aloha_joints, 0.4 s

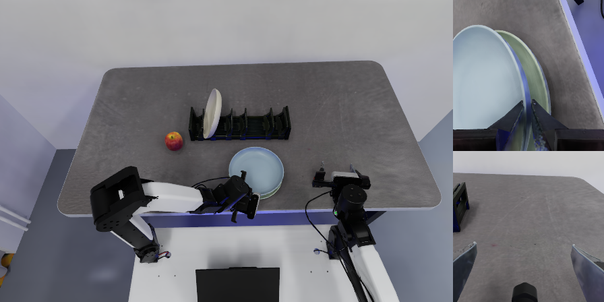R joints 8 1 1 -10 16 1, 238 -316 119, 97 -15 -21, -14 -99 2, 85. L joints -67 89 36 7 -12 54, 179 -32 45, 44 -55 -71, -74 23 -63, 5. Camera -193 31 904, 54 2 -84, -1 -100 -3
[-1.164, 1.549, 0.624, 0.119, -0.213, 0.950, 0.06, 0.137, 0.023, 0.017, -0.177, 0.272, 0.025, 1.00]

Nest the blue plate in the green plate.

[-1.165, 1.555, 0.618, 0.125, -0.210, 0.951, 0.00, 0.137, 0.023, 0.017, -0.177, 0.272, 0.025, 1.00]
